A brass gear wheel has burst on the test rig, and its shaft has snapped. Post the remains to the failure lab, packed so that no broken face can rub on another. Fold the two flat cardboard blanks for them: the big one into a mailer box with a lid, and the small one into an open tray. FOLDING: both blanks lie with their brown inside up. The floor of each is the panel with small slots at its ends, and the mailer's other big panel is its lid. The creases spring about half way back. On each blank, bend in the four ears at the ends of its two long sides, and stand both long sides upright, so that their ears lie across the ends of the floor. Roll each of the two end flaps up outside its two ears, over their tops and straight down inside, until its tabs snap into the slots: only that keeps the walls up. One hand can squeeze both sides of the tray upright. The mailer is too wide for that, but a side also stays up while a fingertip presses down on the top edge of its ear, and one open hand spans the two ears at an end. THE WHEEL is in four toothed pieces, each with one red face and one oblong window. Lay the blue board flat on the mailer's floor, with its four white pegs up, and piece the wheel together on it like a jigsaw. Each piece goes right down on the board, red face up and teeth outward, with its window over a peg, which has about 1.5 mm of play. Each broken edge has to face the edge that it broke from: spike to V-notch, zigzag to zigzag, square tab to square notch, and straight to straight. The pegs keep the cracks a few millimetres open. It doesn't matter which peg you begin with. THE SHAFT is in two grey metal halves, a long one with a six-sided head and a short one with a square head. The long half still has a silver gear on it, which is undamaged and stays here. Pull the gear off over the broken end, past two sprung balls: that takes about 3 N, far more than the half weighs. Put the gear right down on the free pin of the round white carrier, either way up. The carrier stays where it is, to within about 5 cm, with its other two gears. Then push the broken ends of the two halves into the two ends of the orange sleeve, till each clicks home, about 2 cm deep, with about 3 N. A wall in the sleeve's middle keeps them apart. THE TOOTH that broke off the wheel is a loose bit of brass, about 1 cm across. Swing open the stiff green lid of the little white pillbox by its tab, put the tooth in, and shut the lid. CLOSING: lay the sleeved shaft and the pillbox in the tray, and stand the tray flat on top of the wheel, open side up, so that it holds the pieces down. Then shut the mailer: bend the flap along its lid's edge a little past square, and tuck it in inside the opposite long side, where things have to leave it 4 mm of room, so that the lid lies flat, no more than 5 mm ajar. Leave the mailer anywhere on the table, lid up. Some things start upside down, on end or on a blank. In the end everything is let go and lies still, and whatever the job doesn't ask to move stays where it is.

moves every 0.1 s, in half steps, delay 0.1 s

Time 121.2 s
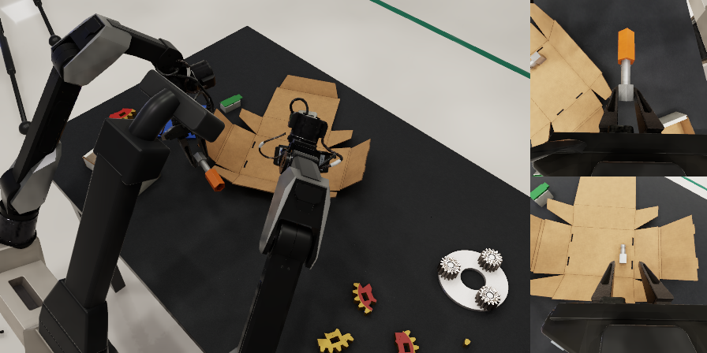C549 R525721455520567571597496476041 L465717448534574442414499448022

R497534510498500494500
R497534508498500494500
R496530506
R498522504498500496500
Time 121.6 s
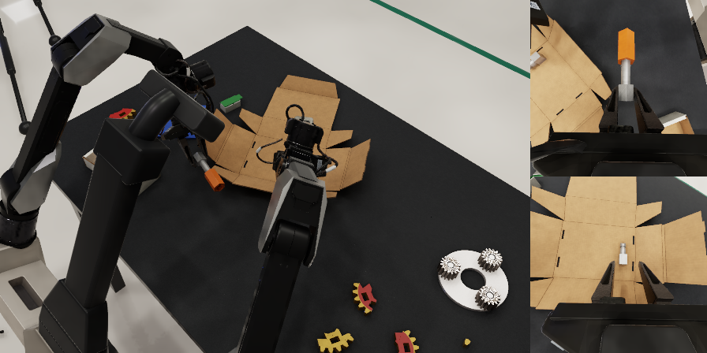C549 R526726457524567571597492475041 L464717448534574442414499448022

R498520504
R498518506498500496500
R498516506
R498516504500500496500
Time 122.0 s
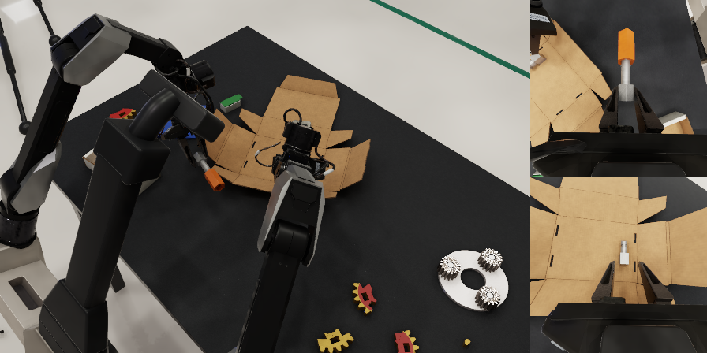C549 R525730457525567570596490476041 L464717448534574442414499449022

R500510504
R498506502
hold
hold
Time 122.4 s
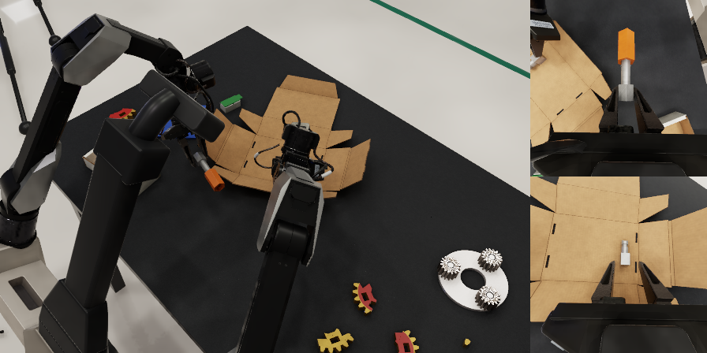C549 R525731458526567570596488476041 L465717448534574442414499449022

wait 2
R502510506
R505518512
R507524512
R506520506
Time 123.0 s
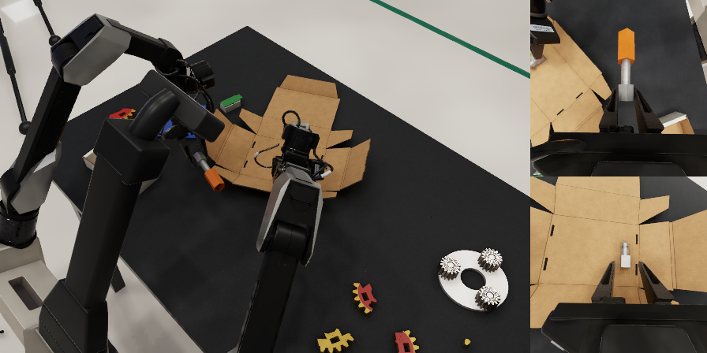C549 R526732459526566570596488475041 L465717448534574442414499449022

R502516506
R503512510
R503514510
R505516508
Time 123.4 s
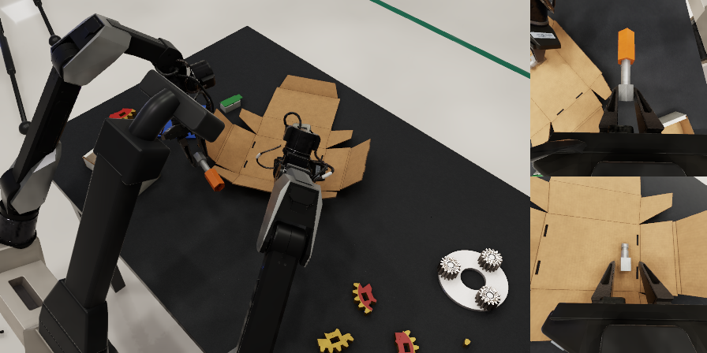C549 R527735461527566570596488475041 L465717448534574442414499449022

R503518508
R502512506
R500508502
hold
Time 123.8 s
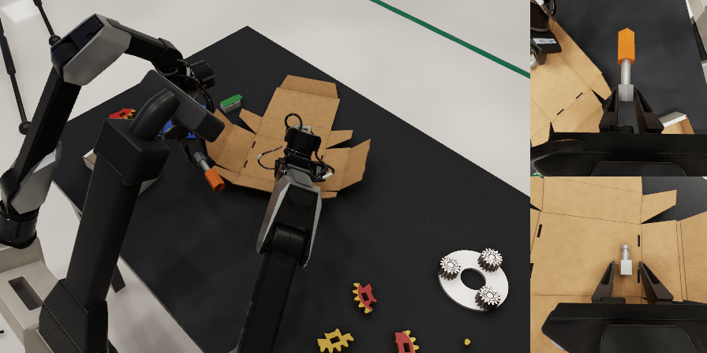C549 R527737462527566570596488475041 L465717448534574442414499449022

hold
hold
R500500500500502500460
R500500500500502500460
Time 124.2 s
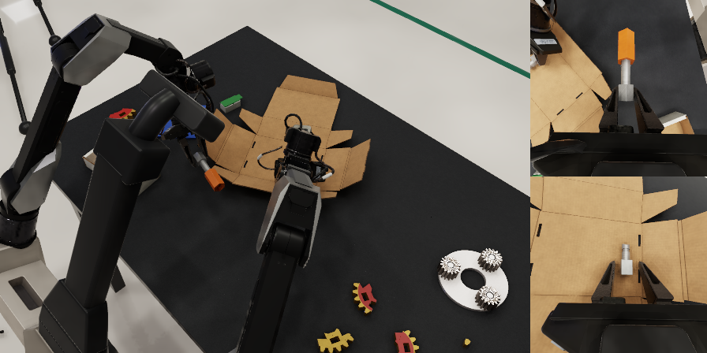C549 R527737462527566570596488475034 L465717448534574442414499449022

R500500500500500500474
R500500500500500500483
R500500500500500500483
R500500500500500500483
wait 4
R480476479498488500490
R461452461496474500490
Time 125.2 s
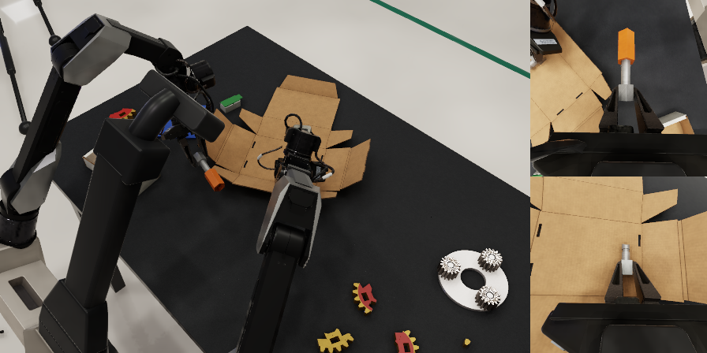C549 R527737462526567570596487476019 L465717448534574442414499449022

R452448445496472502490
R458446447502476502490
R466454452502480500490
R464460451502480500490
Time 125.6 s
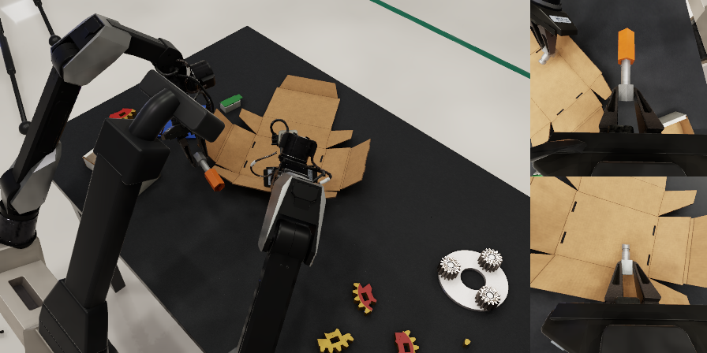C549 R518733452512570571599488495019 L465717448534574442414499449022

R458462447504478500490
R460466449504480500490
R462464449504480500490
R458464447504478500490
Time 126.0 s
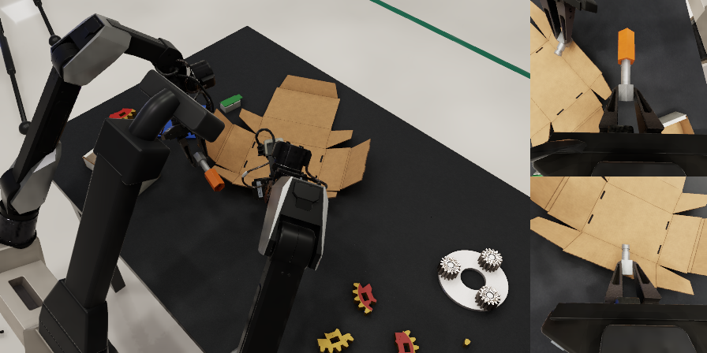C549 R509729442501570571599488510019 L465717448534574442414499449022

R460466451504480500490
R460466451504480502490
R458468447504478502490
R462470451504480500490
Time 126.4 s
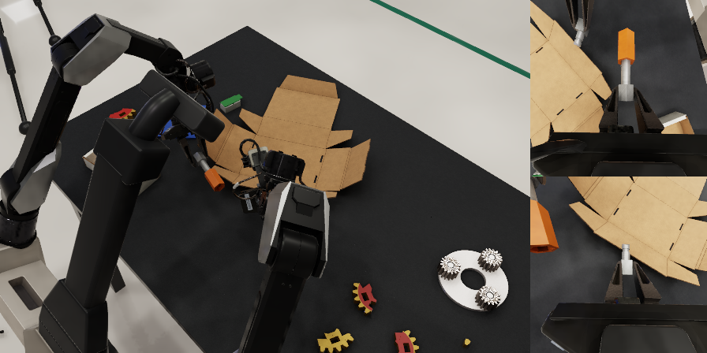C549 R500725432490570571596489525019 L465717448534574442414499449022

R464468453506482500490
R465470457506482502490
R469472460506484502490
R476476470506488500490
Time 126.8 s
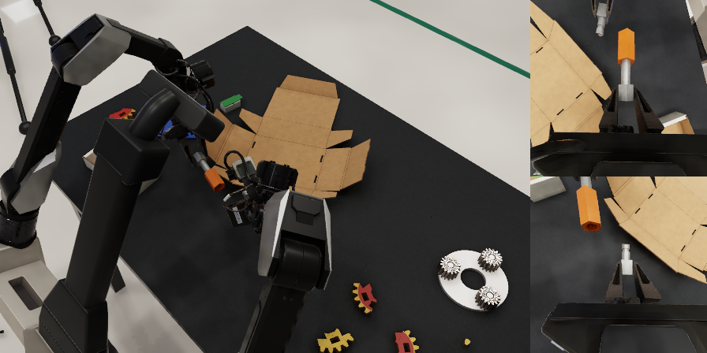C549 R493721423480569570592489538019 L465717448534574442414499449022

R487482483504492500490
R485484493504492502490
R482486497504490502490
R480486500504490500490
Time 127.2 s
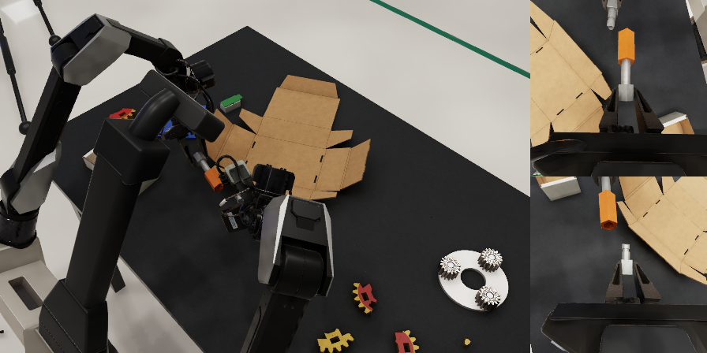C549 R489719420475567570589488543019 L465717448534574442414499449022

R482488499504492500490
R484488499504492500490
R486490499504492500490
R486490499504492502490
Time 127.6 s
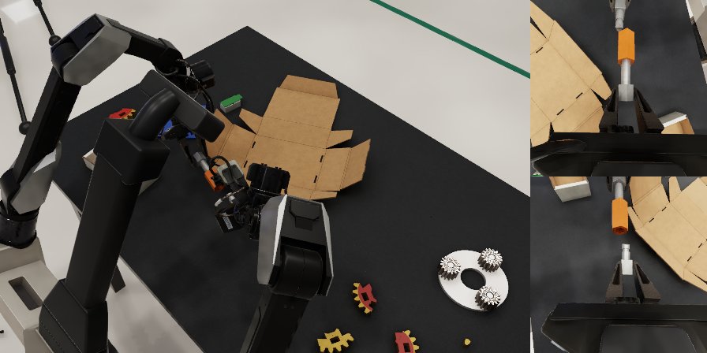C549 R485718419471566569587487548019 L465717448534574442414499449022

R486490499504494502490
R492492501
R498494500
R500494500
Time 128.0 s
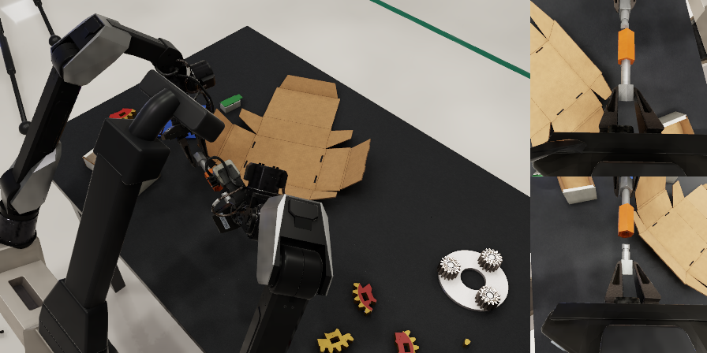C549 R483717419469565569585487551019 L465717448534574442414499449022

R500494500
R500494500
R500494500
R500496500
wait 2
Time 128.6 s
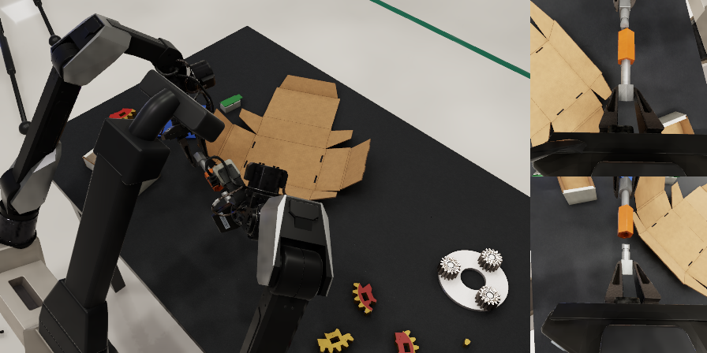C549 R483717419469565569585487551019 L465717448534574442414499449022

hold
R495498508
R489498515502502502490
R493500513
R495506510500502502490
R493506513
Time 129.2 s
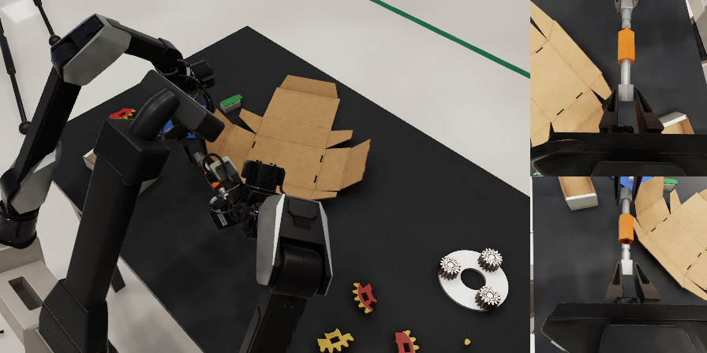C549 R482715421468563571585487551018 L465717448534574442414499449022

R495504508
R497506508
R497504510
R495506510
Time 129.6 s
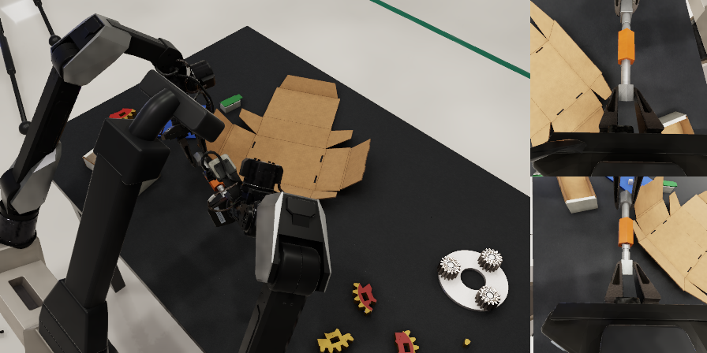C549 R481715422468562571585487551018 L465717448534574442414499449022

R493506511
R496506506
R498504504
R500504502
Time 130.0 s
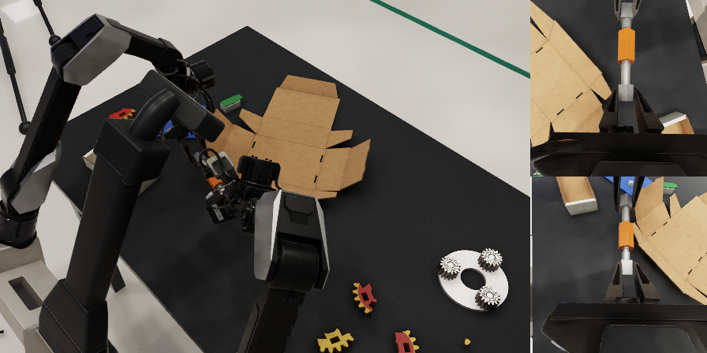C549 R480715424468563571585487551018 L465717448534574442414499449022

R500506502
R500506500
R502504500
R502504502
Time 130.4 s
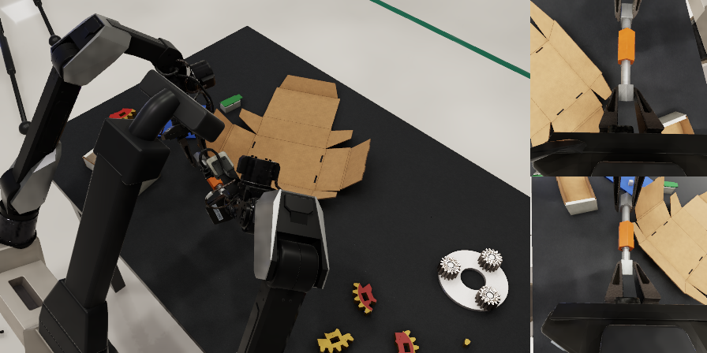C549 R480716424468563571585487550018 L465717448534574442414499449022

R500502500
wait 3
R497500508
R493498515
R493498513
R491496515
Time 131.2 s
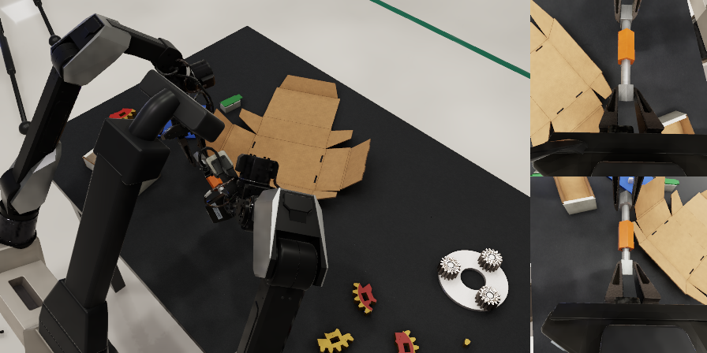C549 R480716425468564570586487550018 L464717448534574442414499448022

R491496515
R489498515
R493498511
R495498508
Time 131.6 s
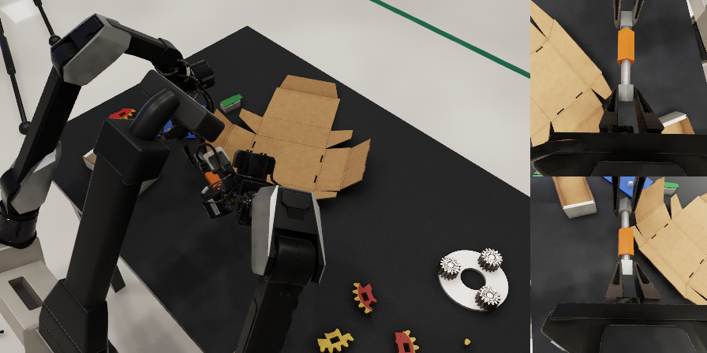C549 R478716427468564570586487550018 L464717448534574442414499448022

R498498504
R502498500
hold
hold
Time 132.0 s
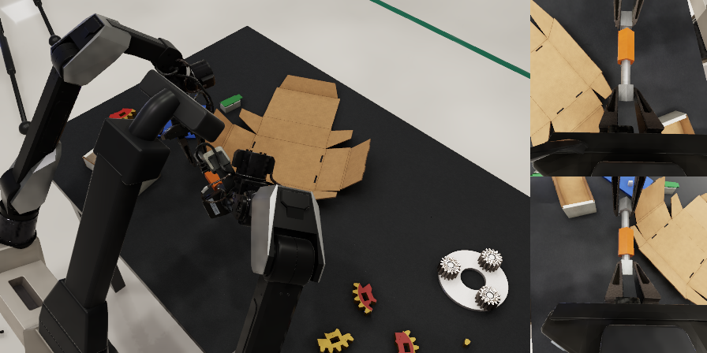C549 R478716427469564570586487550018 L464717449534574443414499448022

hold
hold
hold
hold
R500498500502500500518
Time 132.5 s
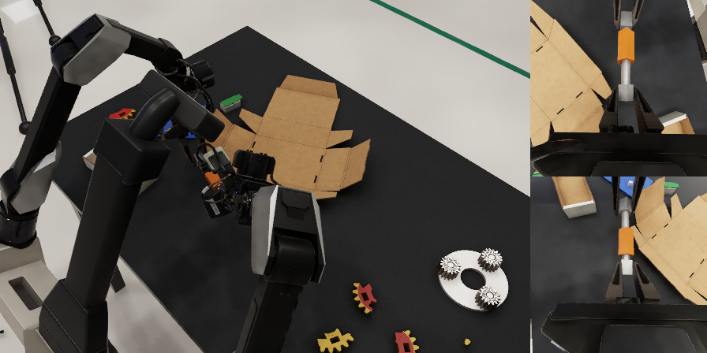C549 R478716427468564570586487550018 L464717448534574442414499448022

R500500500502500500518
R500500500502500500514
R500504496 L497504508
R500504496 L497504508
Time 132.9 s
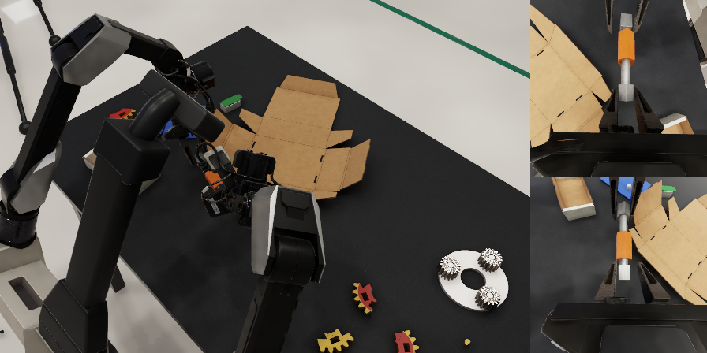C549 R478715428468562572586487549035 L465717447534573441414499449022

L498504504
L498502504
hold
hold
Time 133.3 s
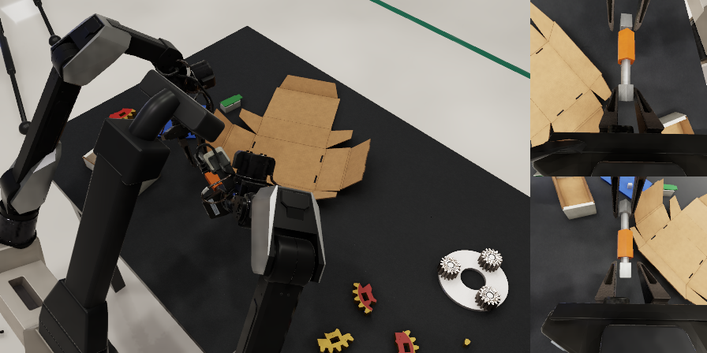C549 R478716427468563571586487550035 L465717448534574442414499449022

R508482479
R519462458
R526444448
R520456468
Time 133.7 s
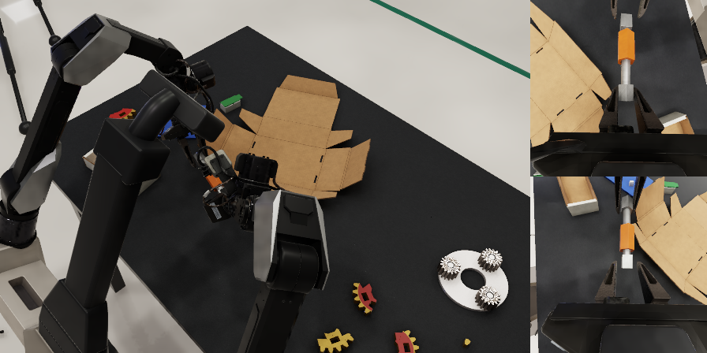C549 R480713422468563570585487550035 L465717448534574442414499449022

R527480464494500502500 L475504510502496500490
R538500449484500503500 L450506522506490498490
R549502438480500504500 L434504527506486498490
R531492464492500503500 L457498515504492498490
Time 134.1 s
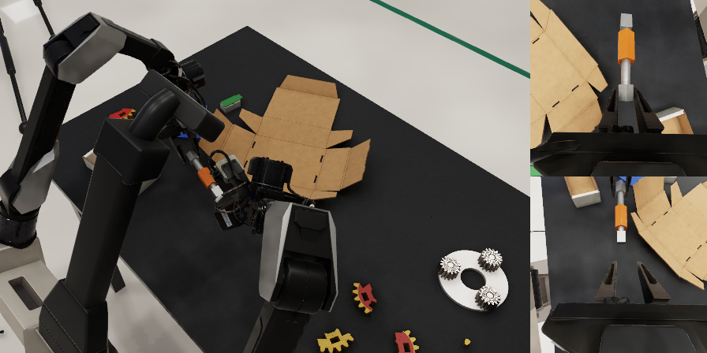C549 R486711413466568565585493552035 L458719451537575445416501445022

R533492465490502501500 L459498517504492498490
R538496451486500503500 L450502522504490496490
R550498442482502503500 L434506527504486500490
R531492466490502501500 L459502515504492500490
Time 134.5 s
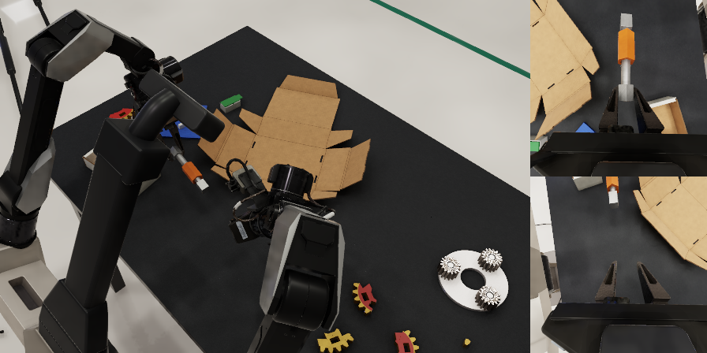C549 R493711404464573558585500552035 L449719455541576450420504440022

R529494466490502501500 L459502515504492498490
R537498453486500501500 L448504522504492496490
R548500442482502501500 L434508529504486500490
R529496466490502501500 L459504515502490502490
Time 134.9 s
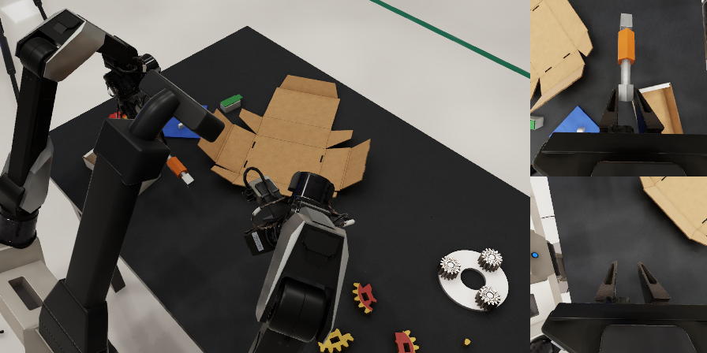C549 R499712396464578551585505552035 L441720459545577454422508438022

R531498466490502501500 L459504515502490500490
R538500451484500501500 L447504520504490498490
R548500440480502502500 L434508527502484500490
R528496468490502501500 L459506515500490500490
